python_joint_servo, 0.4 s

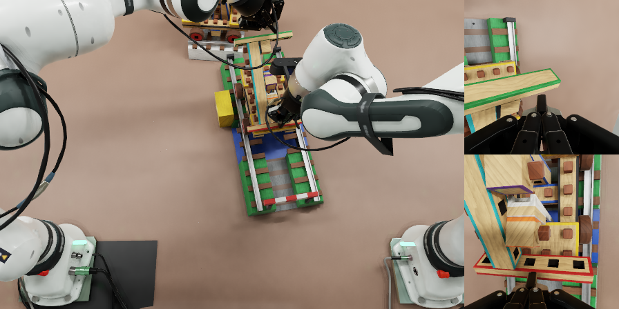R joints 71 -2 -21 -137 13 142 31, 318 -107 189, -3 20 -98, 17 -97 -20, 0. L joints -30 29 -19 -84 -15 138 -45, 532 -82 315, 7 -54 -84, 13 -83 55, 0. Camera -93 19 1035, 35 1 -94, 0 -100 -1
right.servo_j([1.244, -0.041, -0.375, -2.386, 0.226, 2.480, 0.535])
right.gripper.move(0.000)
left.servo_j([-0.525, 0.514, -0.335, -1.474, -0.264, 2.408, -0.780])
left.gripper.move(0.000)

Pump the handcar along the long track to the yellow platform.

right.servo_j([1.246, -0.033, -0.381, -2.383, 0.265, 2.487, 0.495])
left.servo_j([-0.538, 0.520, -0.325, -1.463, -0.243, 2.407, -0.806])
